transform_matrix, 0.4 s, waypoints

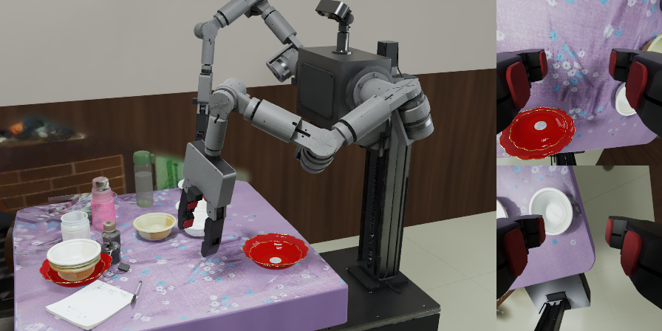R 381 -437 181, 13 9 -99, -33 -93 -13, 106. L 583 240 119, 10 -28 -95, 25 -92 30, 106. Camera 945 1678 881, -32 -88 -34, -94 34 0
right matrix: 0.934 -0.334 0.129 0.381 -0.346 -0.934 0.087 -0.437 0.091 -0.126 -0.988 0.181; gripper: 0.106
left matrix: 0.962 0.253 0.102 0.583 0.271 -0.921 -0.280 0.240 0.024 0.297 -0.955 0.119; gripper: 0.106

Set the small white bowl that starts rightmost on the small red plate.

right matrix: 0.864 -0.495 0.094 0.403 -0.504 -0.846 0.173 -0.402 -0.006 -0.197 -0.980 0.074
left matrix: 0.962 0.254 0.101 0.583 0.273 -0.921 -0.280 0.240 0.022 0.296 -0.955 0.119
